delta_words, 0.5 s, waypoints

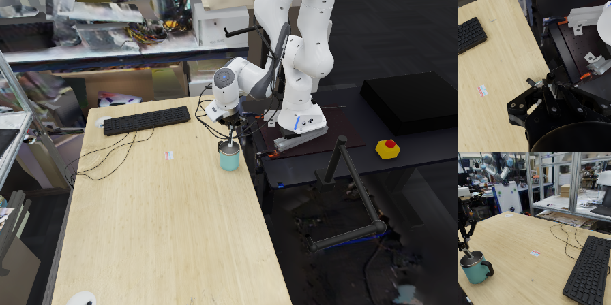R 13 854 996, 9 92 38, 98 0 -22, 16. Camera 1050, 0 71 70, 100 0 0

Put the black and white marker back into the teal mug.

R left 6 down 69 near 24 tipaway 0 close 16
